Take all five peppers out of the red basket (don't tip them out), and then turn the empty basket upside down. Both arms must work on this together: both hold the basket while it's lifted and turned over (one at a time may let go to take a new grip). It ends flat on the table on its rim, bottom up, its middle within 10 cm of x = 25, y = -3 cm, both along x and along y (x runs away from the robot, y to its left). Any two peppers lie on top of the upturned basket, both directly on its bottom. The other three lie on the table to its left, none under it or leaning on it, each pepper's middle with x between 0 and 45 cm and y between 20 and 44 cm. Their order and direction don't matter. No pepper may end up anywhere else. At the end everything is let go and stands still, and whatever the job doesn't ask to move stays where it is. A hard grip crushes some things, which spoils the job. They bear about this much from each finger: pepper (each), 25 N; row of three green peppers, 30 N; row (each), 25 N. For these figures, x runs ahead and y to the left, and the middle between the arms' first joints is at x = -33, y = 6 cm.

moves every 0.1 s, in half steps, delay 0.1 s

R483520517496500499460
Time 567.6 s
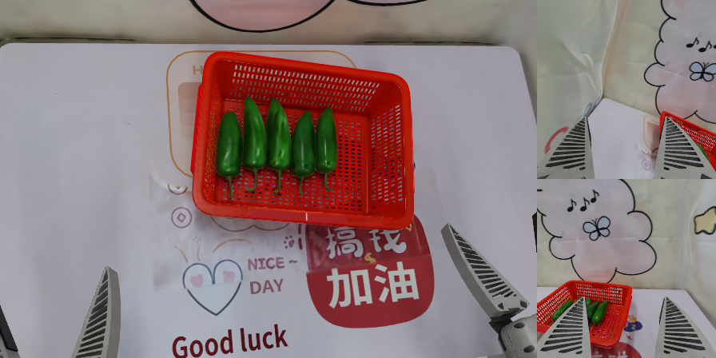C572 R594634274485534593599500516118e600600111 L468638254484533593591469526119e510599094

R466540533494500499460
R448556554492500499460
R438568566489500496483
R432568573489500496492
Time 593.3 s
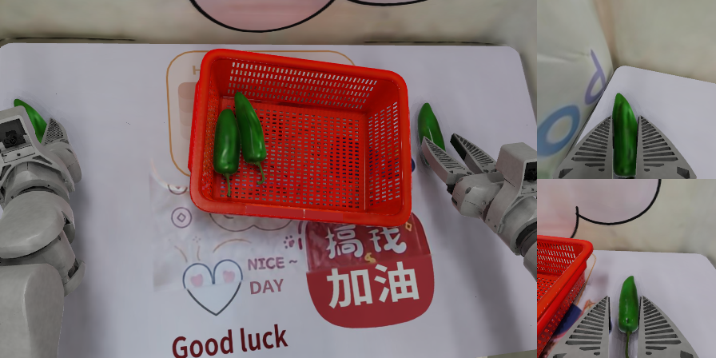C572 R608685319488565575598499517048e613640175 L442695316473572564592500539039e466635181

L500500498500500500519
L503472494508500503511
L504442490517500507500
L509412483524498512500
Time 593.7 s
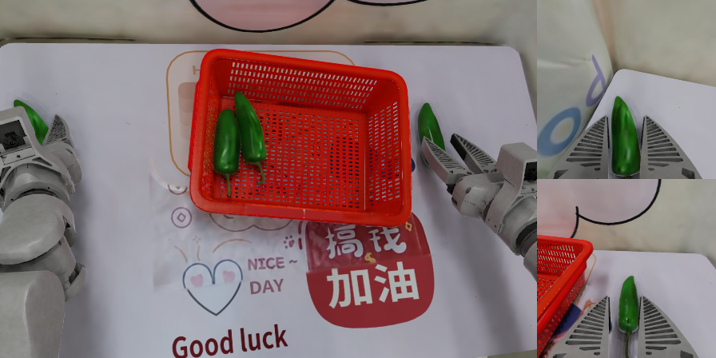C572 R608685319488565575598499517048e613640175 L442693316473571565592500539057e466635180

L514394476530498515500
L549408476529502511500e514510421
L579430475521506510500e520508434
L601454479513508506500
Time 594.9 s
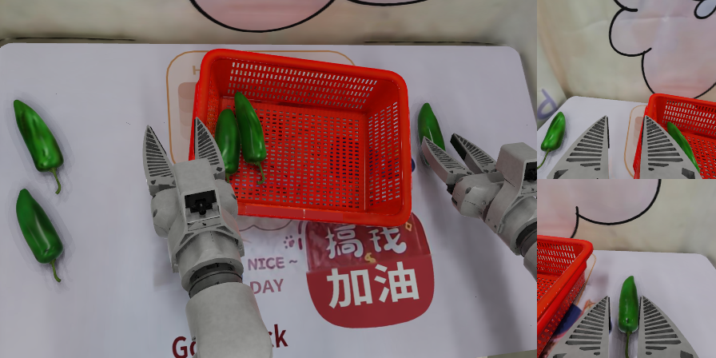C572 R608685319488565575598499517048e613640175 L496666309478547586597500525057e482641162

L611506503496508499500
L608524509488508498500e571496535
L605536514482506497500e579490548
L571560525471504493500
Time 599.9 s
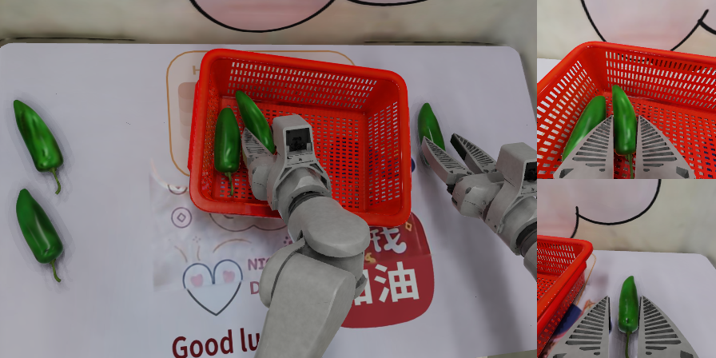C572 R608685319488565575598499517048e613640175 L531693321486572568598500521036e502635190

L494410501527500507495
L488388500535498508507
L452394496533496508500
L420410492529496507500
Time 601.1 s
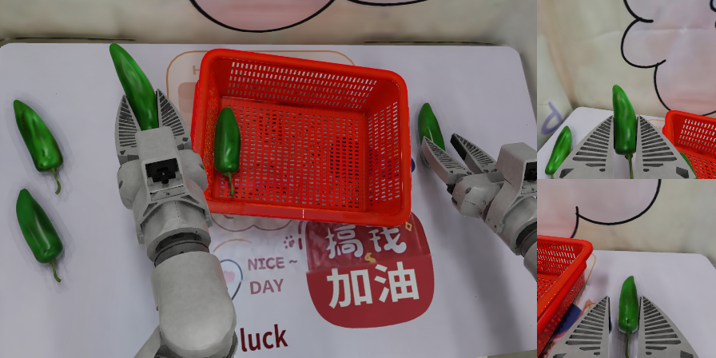C572 R608685319488565575598499517048e613640175 L482662317475544586596499528036e478640167

L395552496486496498500
L405574500483496495500
L444596508477498494500
L473612514473500493500
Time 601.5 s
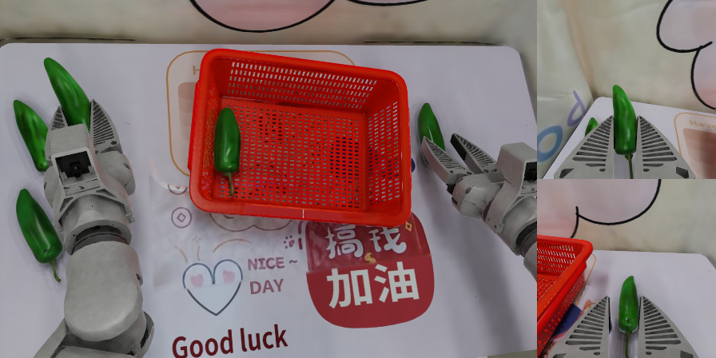C572 R608685319488565575598499517048e613640175 L462671316473551582595500531036e471639166

L493592515477502492500
L495566515485500493500
L500542512490500496500
L501528508492500497500
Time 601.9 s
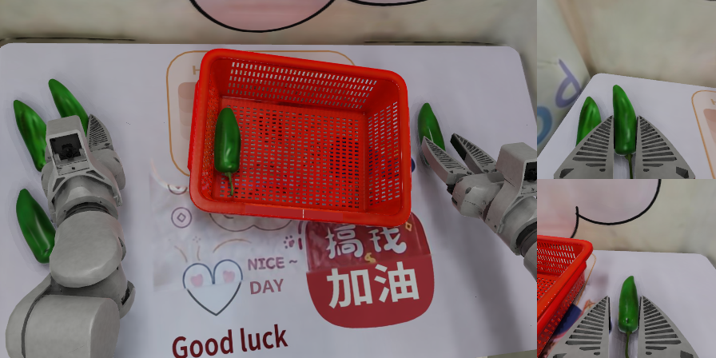C572 R608685319488565575598499517048e613640175 L458692318476565572595501531036e469637175

L501512504
L502502502
L502500502
hold
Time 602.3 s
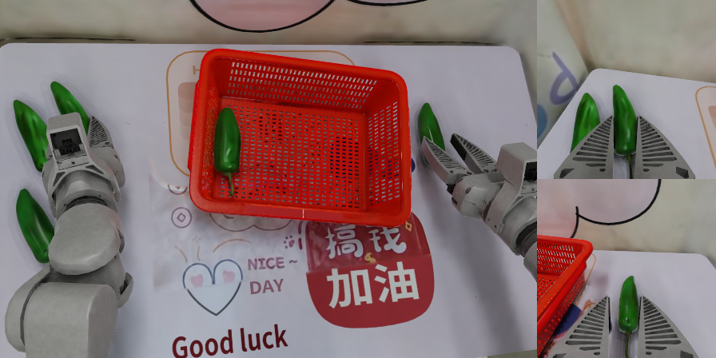C572 R608685319488565575598499517048e613640175 L458694319476567570595501531036e469637178

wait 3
L502500500500500500523
L502500500500500500523
L501470494508500503513
L504440489515500505500
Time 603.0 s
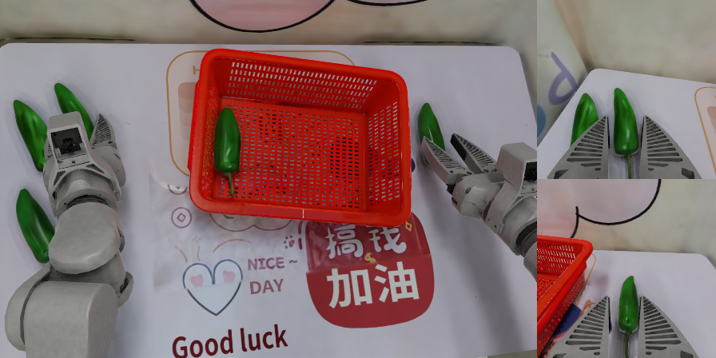C572 R608685319488565575598499517048e613640175 L459693319477567571595500531056e469637177

L509408481523500508500
L513390474527500511500
L546404469522502514500
L577426467515504517500
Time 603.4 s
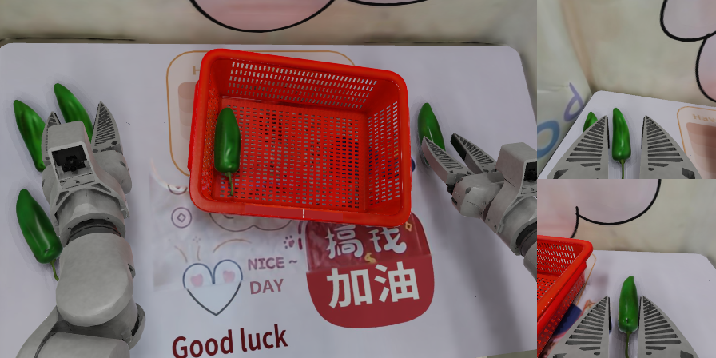C572 R608685319488565575598499517048e613640175 L463675316474553581595500530057e471638167

L601454471508508514500
L608470474504508513500
L614484475500506512500
L614494477498506512500
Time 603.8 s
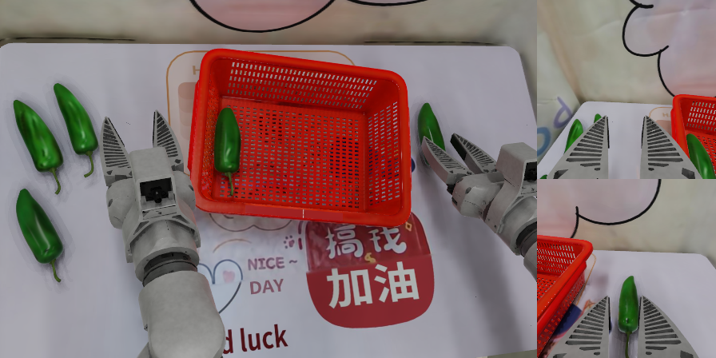C572 R608685319488565575598499517048e613640175 L485666311475547585597508524057e477640163

L613500481496508511500
L613508483494508511500
L607522492486506510500e579500534
L606538498481506507500e592494544
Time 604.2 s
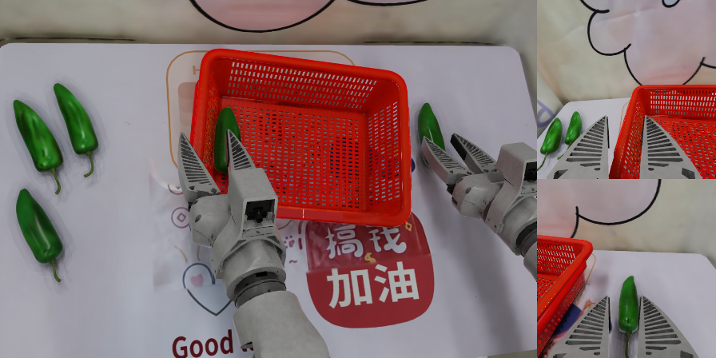C572 R608685319488565575598499517048e613640175 L509667307476548584597517518057e487641168

L570564516468506496500
L523586530459502491500
L505560529471500493500
L512530522483502495500
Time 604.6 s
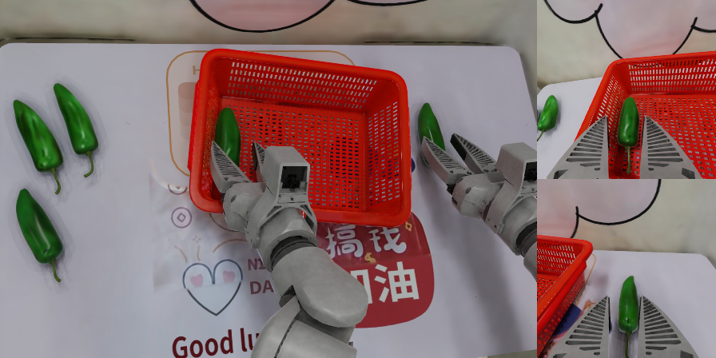C572 R608685319488565575598499517048e613640175 L519682309479567571598519511057e499638179

L504514511492502497500
L503500505
hold
hold
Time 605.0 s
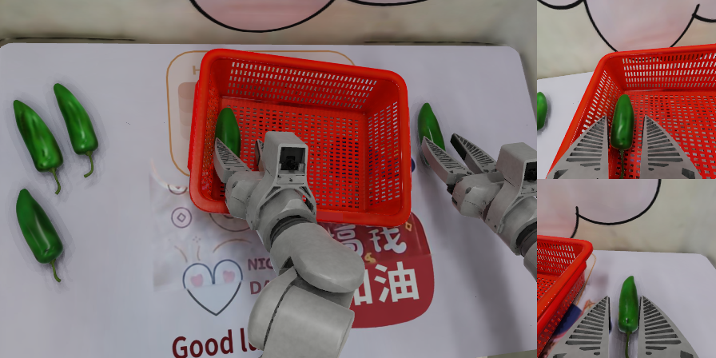C572 R608685319488565575598499517048e613640175 L521685311481571568598517509057e501637185

hold
L497502504501502496494
L497506506501504492494
L491506505501504492500
L491506505501504492500
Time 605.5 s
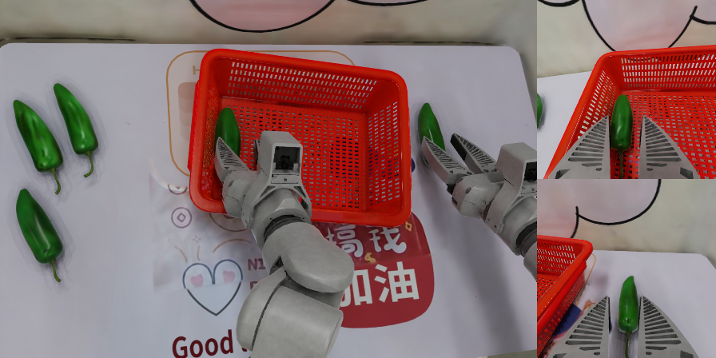C572 R608685319488565575598499517048e613640175 L521686312485572568599514507051e499637185

L493512507501502494500
L494516509501502496500e464500508
L498518510e466500510
L486516512
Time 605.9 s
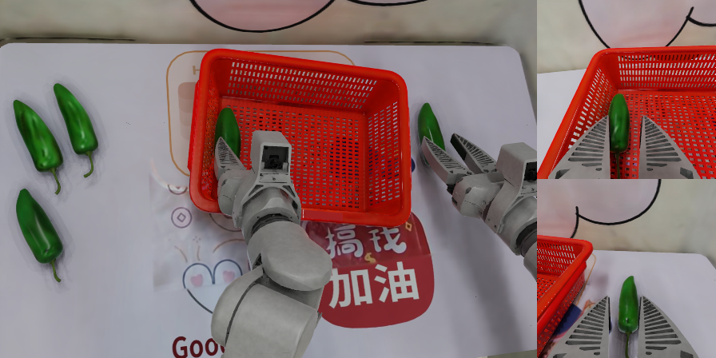C572 R608685319488565575598499517048e613640175 L521689313491572569600508505051e494638185

L497510508
L501512506
L505516509
L505512507
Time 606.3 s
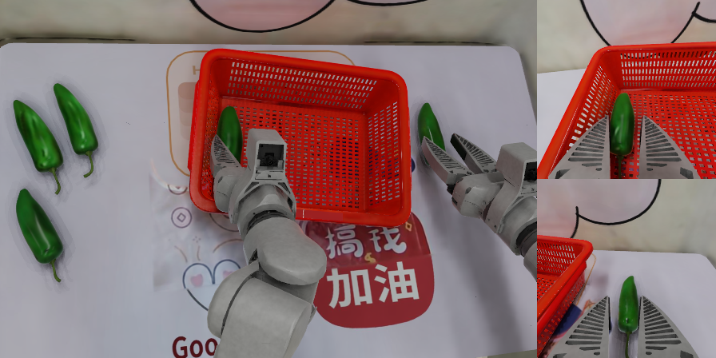C572 R608685319488565575598499517048e613640175 L520691314490572569599509505051e491637186

L503512507e482496511
L501514508e480496513
L488510508
L493502505
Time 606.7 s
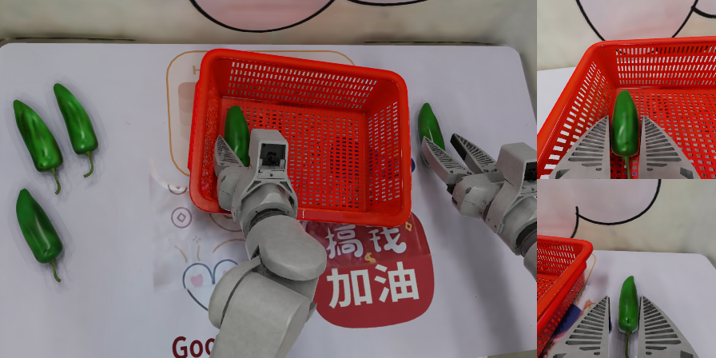C572 R608685319488565575598499517048e613640175 L521694315490572569599509505051e489637187

hold
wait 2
L498500500500500500495
L500500500500500500495
L500500500500500500495
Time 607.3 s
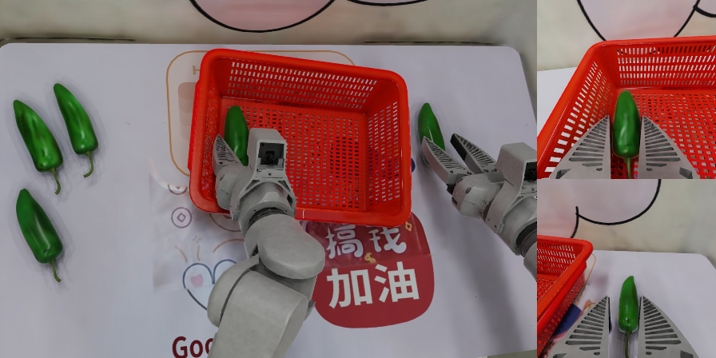C572 R608685319488565575598499517048e613640175 L521694316490572569599509505047e489637188

L500498500500500500495
L500498500500500500495
L500500500500500500495
hold
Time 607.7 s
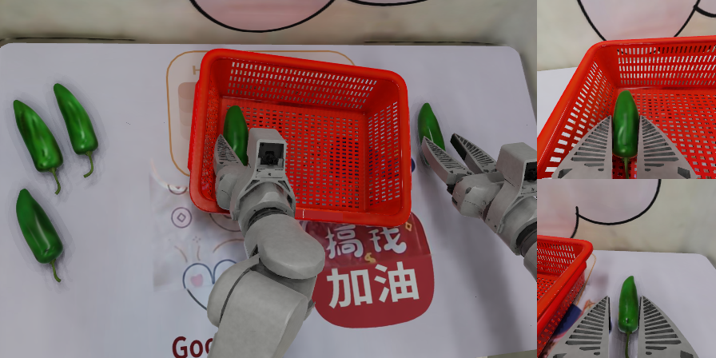C572 R608685319488565575598499517048e613640175 L521694316490572569599509505041e489637188

hold
hold
L500474500508500501495
L500448502516500501507
L496416501526498504500
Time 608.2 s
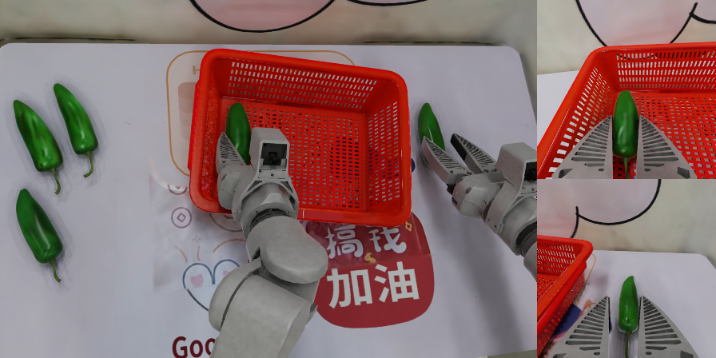C572 R608685319488565575598499517048e613640175 L522690316490569572599509505040e488637186

L492396499533498506500
L478390498535498506500
L458392497533496506500
L421428498522490504500e471504456
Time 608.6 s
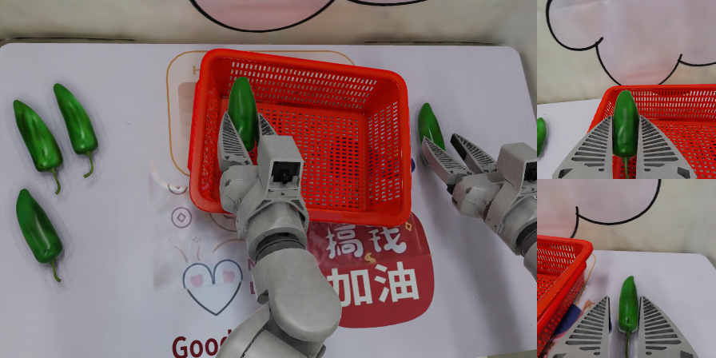C572 R608685319488565575598499517048e613640175 L519669317488551585599511508040e484639178

L391464499512488502500e472502461
L380490499504486501500
L380498499502486502500
L384512500498488500500
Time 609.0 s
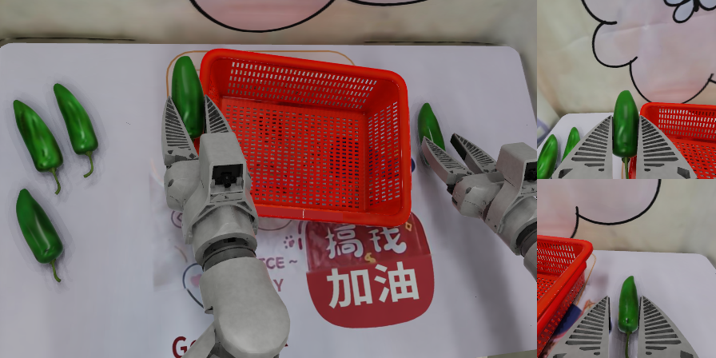C572 R608685319488565575598499517048e613640175 L497661317478543588598511519040e478639172

L388524503494490497500
L419562508483492495500
L449598511471496493500
L479610517468498488500
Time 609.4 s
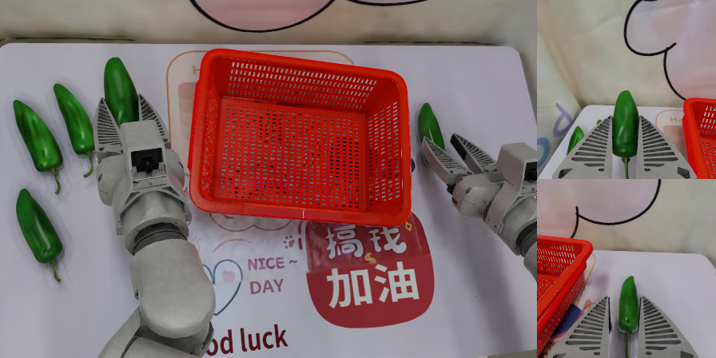C572 R608685319488565575598499517048e613640175 L476670318473551582596511525040e473638172

L493610517468500488500
L504588515475502492500
L500562514483500493500
L500540510489500494500
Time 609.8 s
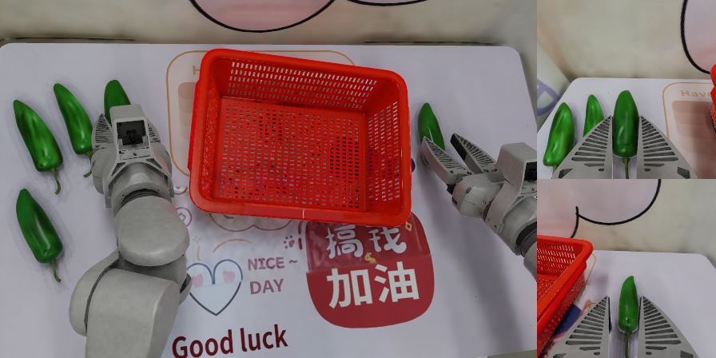C572 R608685319488565575598499517048e613640175 L474690321476568570597510523040e474637183

L503528507490500496500
L504514503
L504504501
hold
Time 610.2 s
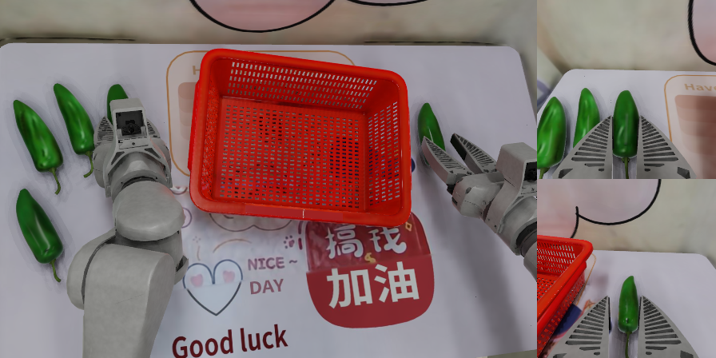C572 R608685319488565575598499517048e613640175 L474695322478572566597509523040e474635188

hold
L500502500500500500514
L500502500500500500510
L501472494508500501500
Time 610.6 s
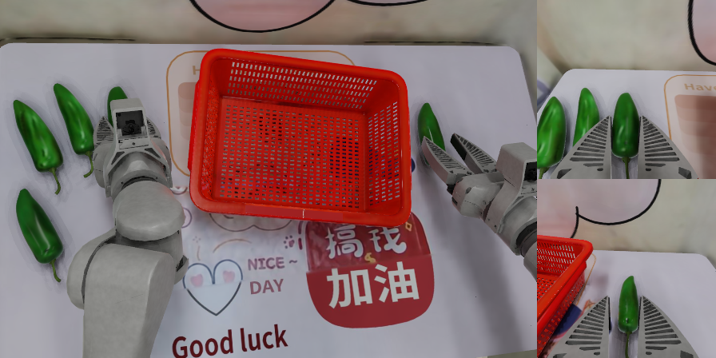C572 R608685319488565575598499517048e613640175 L474695322478572566597509523048e474636187

L502442490517500505500
L505412481527500509500
L505394472532500512500
L526404454528506505500
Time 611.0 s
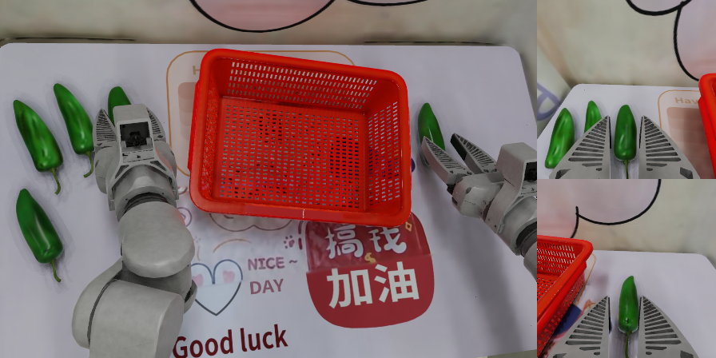C572 R608685319488565575598499517048e613640175 L476681320476561576597509524050e474637179

L549422438519514495500
L576460426505522485500
L589492418494526479500
L589510420490526478500
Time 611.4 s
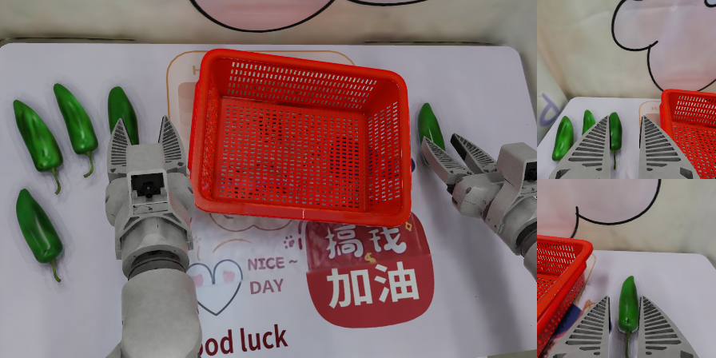C572 R608685319488565575598499517048e613640175 L488667309488554584599500514050e472639163

L586514424488526478500e484492454
L560514446491518484500e480492472
L530508467493510493500
L513506484496504497500
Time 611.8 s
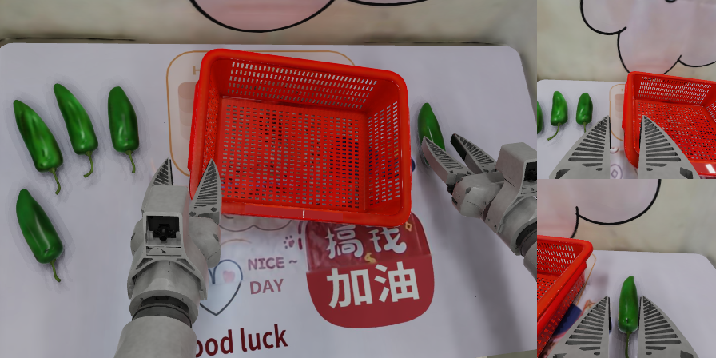C572 R608685319488565575598499517048e613640175 L503669296509560580599487499050e470638155

L505502495
hold
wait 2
L507516507
L511534518
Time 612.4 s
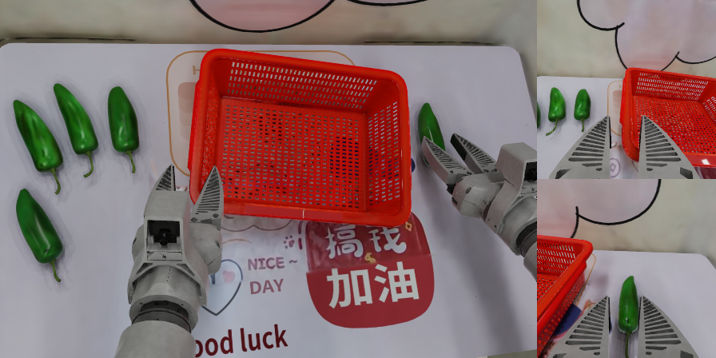C572 R608685319488565575598499517048e613640175 L504670295510560579599486498050e469638155

L503538519
L499530518e476492508
L498520514e476492508
L494516511
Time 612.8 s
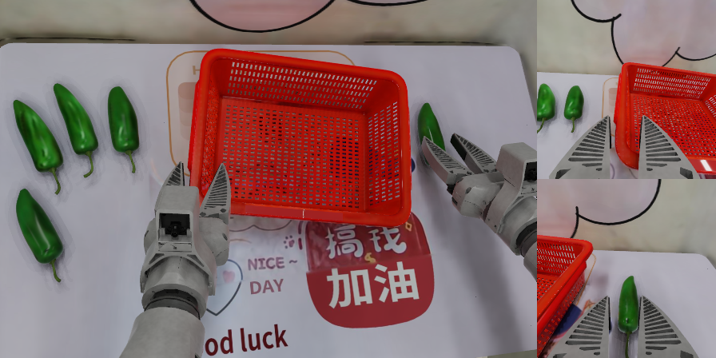C572 R608685319488565575598499517048e613640175 L507675298511560579599485498050e467637156

L495508507
L495502503
L496500501
L496500501
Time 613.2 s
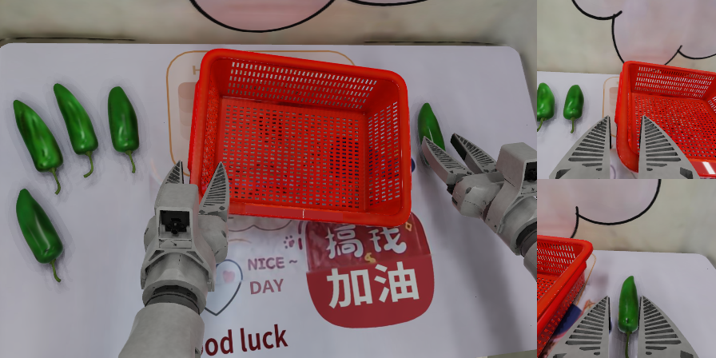C572 R608685319488565575598499517048e613640175 L506677299510560579599486498050e466637157

L496500501
L496500501
hold
L498500502500502500467
L500500502500502500467
L500500500500500500486
hold
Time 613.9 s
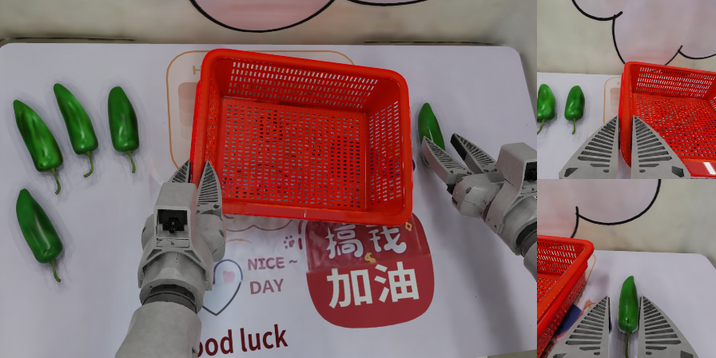C572 R608685319488565575598499517048e613640175 L506677299510560579599486497020e465637157

hold
hold
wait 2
R500472486506500503488 L512500488500492500500
R502446474509502506488 L523500474500482500500
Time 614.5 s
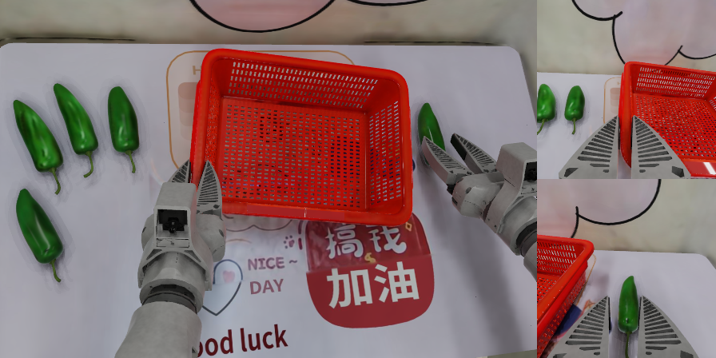C572 R609684319488564576599499517045e613640173 L506677299510560579599486498020e467637156

R504420456512502510494 L530500467500476498500
R503402446516500515500 L530500467500476498500
R501400437516502515500 L527500474500480498500
R497402437515502517500 L520500481500484498500
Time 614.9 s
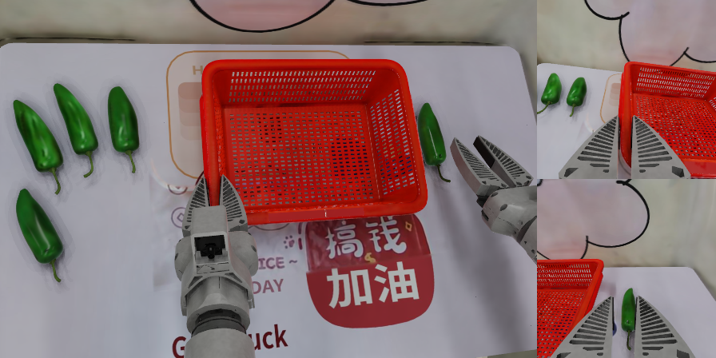C572 R610668312485556581599503516035e612639165 L511677293499560580598486511020e477639152

R475418425513502529500 L506500491500492500500
R456434413510504538500
R437468410504508547500 L494502501
R424494410503508553500 L494502501
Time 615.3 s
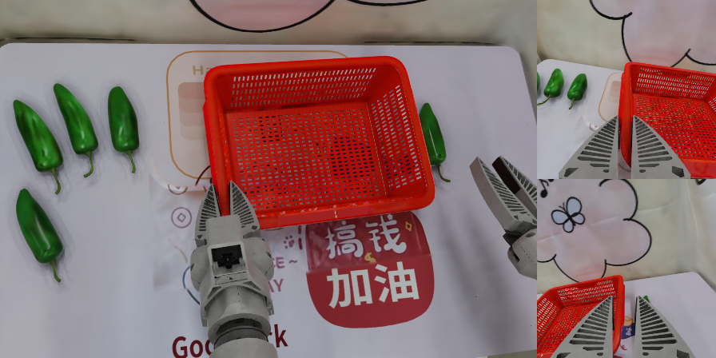C572 R604649296475542587596525515035e601632147 L515677291495560580597485517020e482640150

R416518412499506555500e434416391 L494500501e513500494
R419534417495508554500e458412401 L496500501e515500495
R422554421491506551500
R422558423491506551500
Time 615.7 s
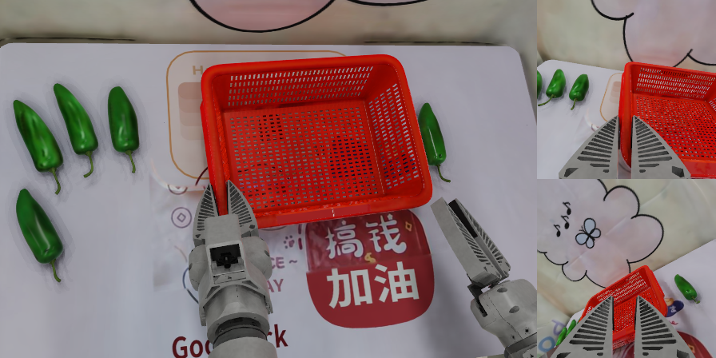C572 R588649282465531589582556513035e588619129 L514677291494560580597486518020e484640150

R419556431493506552500e479442456
R418556435493506554500e498456465
R423562440491504551500
R427558451491504553500
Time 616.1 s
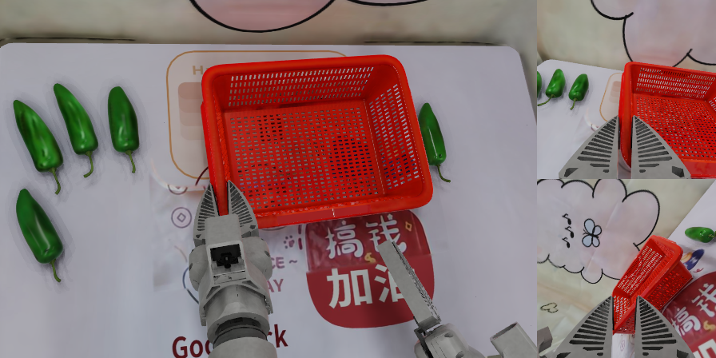C572 R569660267458518589551586507035e582608121 L514677291494560580597486518020e484640150

R447552481493504554500e513528517
R462548510495504554500e531554532
R499538551497502542500
R528524584498500532500
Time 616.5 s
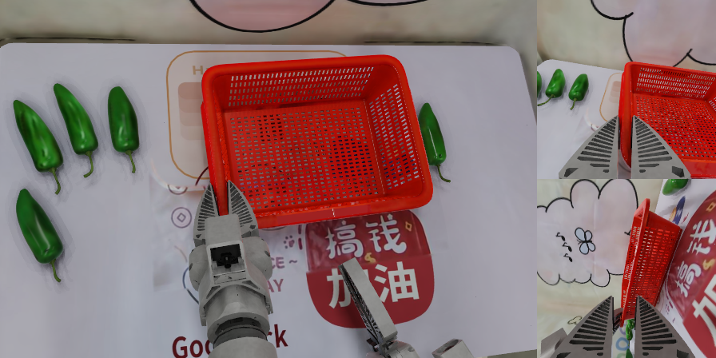C572 R561671264456507589516599501035e584613124 L514677291494560580597486518020e484640149

R528510574501500520500e548562553
R510504546500498512500e548536529
R503506519
R501504506
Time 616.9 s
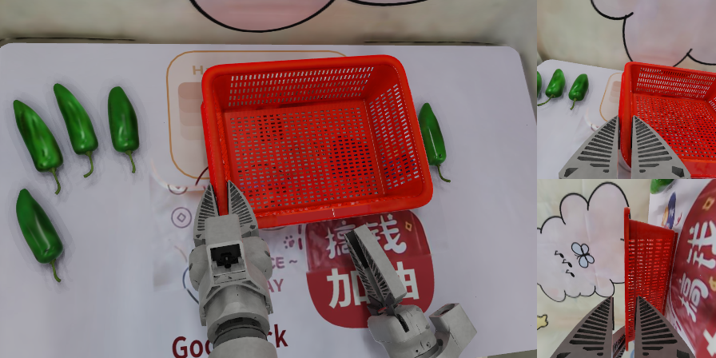C572 R566674276456501590502600500035e590623133 L514677291494560580597486518020e484640149

hold
hold
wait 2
R490502523
R482504546500502500500
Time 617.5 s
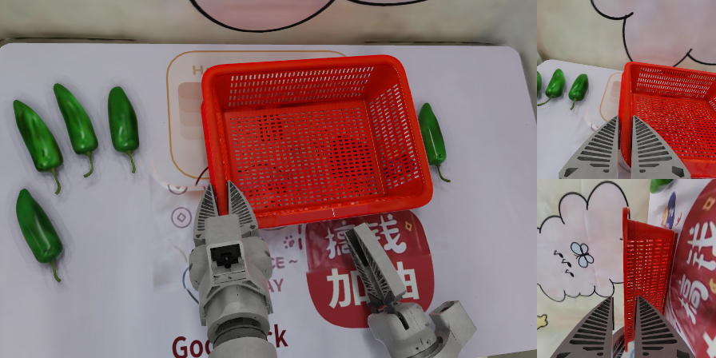C572 R566675277455501589502600500035e591625134 L514677291494560580597486518020e484640149

R480500543
R484500532e514512515
R491502515e520506503
R499502504
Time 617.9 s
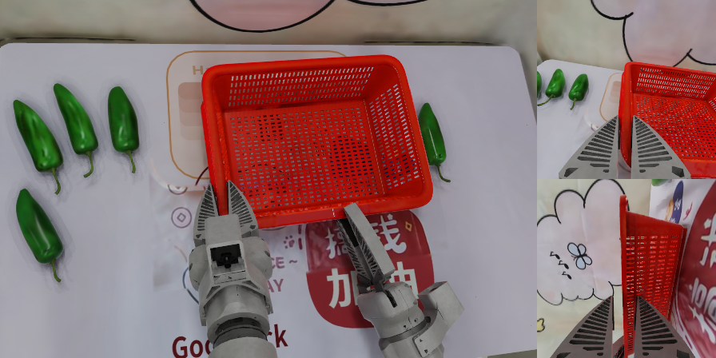C572 R562675284456501590501600500035e591627138 L514677291494560580597486518020e484640149

hold
hold
hold
R498500500500500500465
R498500500500500500465
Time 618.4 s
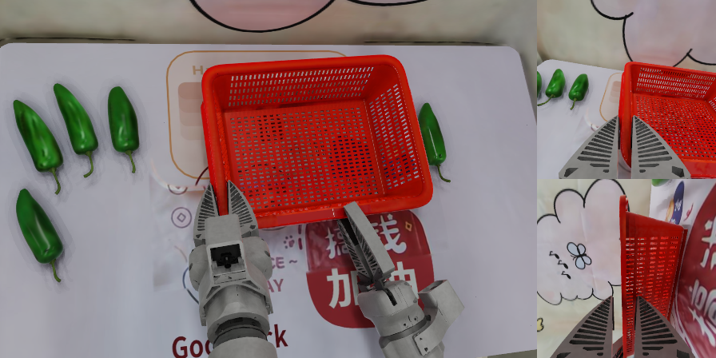C572 R562675284456501590502600500026e592627139 L514677291494560580597486518020e484640149

R500500500500500500484
R500500500500500500495
R500500500500500500495
R500500500500500500495
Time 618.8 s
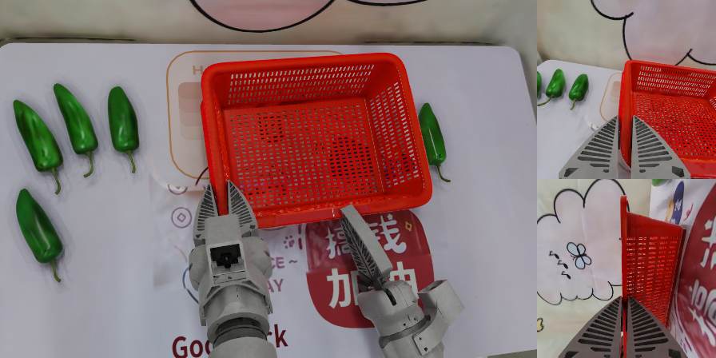C572 R562675284456501590502600500006e592627138 L514677291494560580597486518020e484640149

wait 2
R494472501502500488495 L496490501502500488500
R489444504504500476495 L493482505504500476500
R486422512506502465495 L496480513506500465500
R480416519508502457495e514476464 L496484522506500456500
R477416526508500455495e522486477 L501486531508500453500
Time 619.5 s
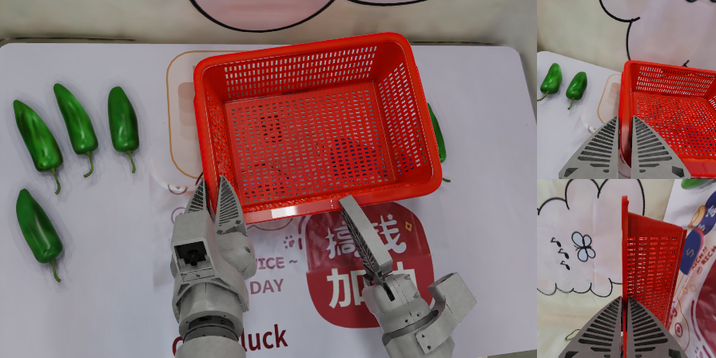C572 R558664286457507590521598503006e591624133 L511675293505558581593468518020e483639146

R476422530508500455495 L506492536508500453500
R474428534510500455495 L509494540508500453500
R471430536510500455495 L514492545508500453500
R469434535508498455495 L518492546508500453500
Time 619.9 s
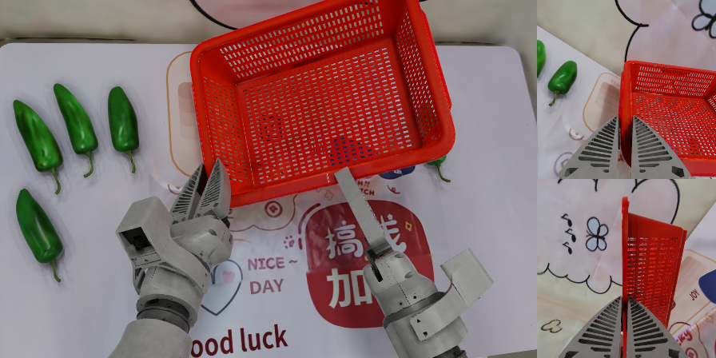C572 R552649292461516590552585507006e593623132 L511675300523550584577439516020e484639146

R468436533508498455495 L523492545511498451500
R465440528510498455495 L525488543511498451500
R465444524510498455495 L528488539510498453500
R466450518510498453495 L535486532510500453500
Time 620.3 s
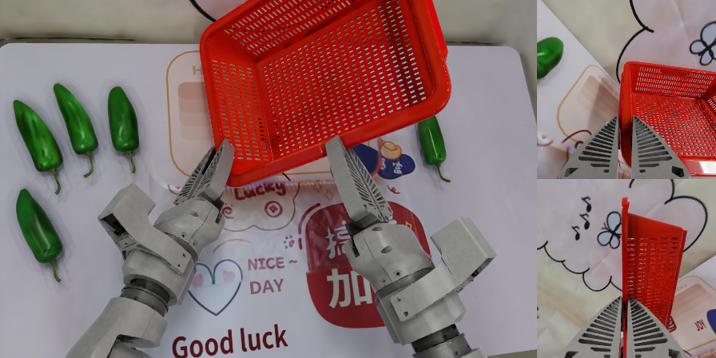C572 R546637298467524591577563511006e594628138 L515675307536535586552416512020e485640150

R465452512508498453495 L538484527509500451500
R469458505508498455495 L541482519509500451500
R469460501508496455495 L544476516511498451500
R468466498508498453495 L544474514510498453500e497502520
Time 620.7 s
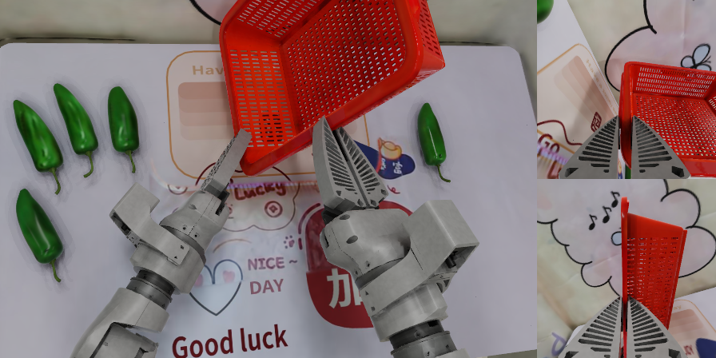C572 R539628300476528593593534514006e593633149 L522674311545517588522403508020e487641154

R468470498508498453495 L544472514510500453500e493502527
R468478498508498453495 L541472511510500453500
R470482499508498453495 L544470514510500453500
R476488500507498459495 L542470513510500457500
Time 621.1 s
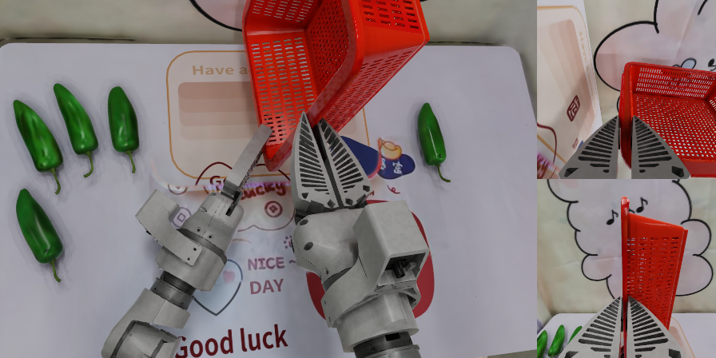C572 R532623298484530594599500516006e591637161 L531670312546497589489401502020e488641159

R479492502506500467495e465498526 L534472512509500463500
R487496502503500480495e473494505 L519478507506500479500e492500523
R496502501 L505484507503500492500e488500508
R496506499 L493490505
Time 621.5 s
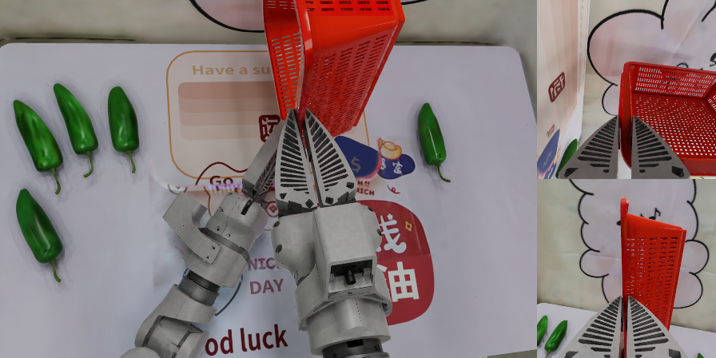C572 R529621299490528595597481515006e586638167 L537667314544484588469405498019e489641165

R498506500 L495490505
R498506500 L497490504
R498506500 L497490504
R498506500 L497490504
R498506500 L497492504
R500506498 L498492502
R500506498 L498494502
R498506500 L498494502
R498508498 L498496500500498500523
R500508498 L500496500500500500523
